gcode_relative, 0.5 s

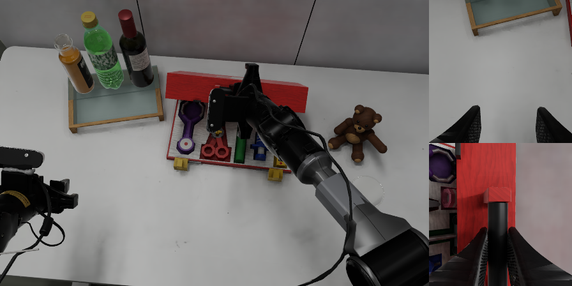R 471 -15 207, 67 38 -64, 69 -1 72, 15. L 233 296 225, 58 -2 -81, -3 -100 0, 43. Camera 4 -22 954, 42 4 -91, 10 -99 0

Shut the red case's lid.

T1 G91 G1 X-47.5 Y0.6 Z-42.5 A0.2 B7.9 C0.3 S8.9
T2 G91 G1 X0.0 Y0.0 Z0.0 A0.0 B0.0 C0.0 S42.4
